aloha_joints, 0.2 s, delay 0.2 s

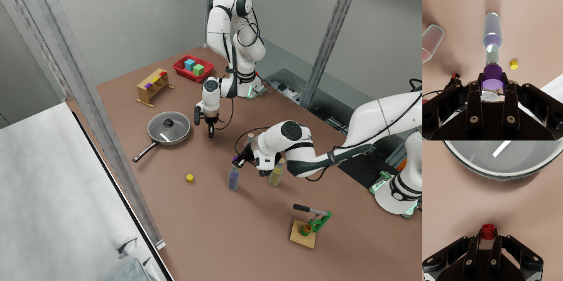R joints -11 20 32 -141 -24 156 79, 431 -327 23, 0 0 -100, -60 -80 0, 34. L joints -19 25 -25 -104 -13 152 -135, 546 8 227, 14 -48 -86, 96 27 1, 34. Camera 1019 443 1100, -39 -52 -76, -80 61 0
[-0.334, 0.439, -0.432, -1.815, -0.229, 2.648, -2.350, 0.39, -0.195, 0.341, 0.558, -2.459, -0.424, 2.719, 1.371, 0.39]

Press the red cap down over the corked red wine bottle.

[-0.335, 0.442, -0.431, -1.810, -0.229, 2.645, -2.352, 0.00, -0.210, 0.320, 0.581, -2.463, -0.397, 2.705, 1.352, 0.00]
